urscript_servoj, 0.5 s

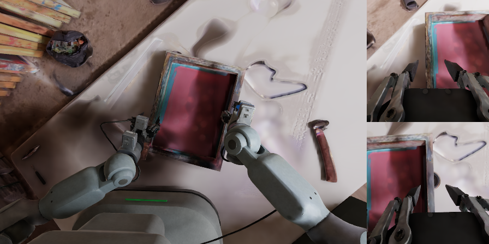R joints -54 25 -19 109 105 -20 52, 367 -344 235, 33 -9 -94, -26 -97 0, 66. L joints 61 -64 29 -106 -52 28 -54, 362 -3 230, 62 -16 -77, -25 -97 0, 66. Camera 299 -198 1147, 4 7 -100, 0 -100 -7
servoj([-0.9350, 0.4318, -0.3231, 1.8946, 1.8306, -0.3478, 0.9084]) # right
rq_move(89) # right
servoj([1.0609, -1.1255, 0.5138, -1.8440, -0.9083, 0.4826, -0.9448]) # left
rq_move(89) # left

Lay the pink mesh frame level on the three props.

servoj([-0.9376, 0.4322, -0.3253, 1.8981, 1.8324, -0.3515, 0.9052]) # right
rq_move(87) # right
servoj([1.0601, -1.1252, 0.5127, -1.8427, -0.9090, 0.4801, -0.9469]) # left
rq_move(88) # left
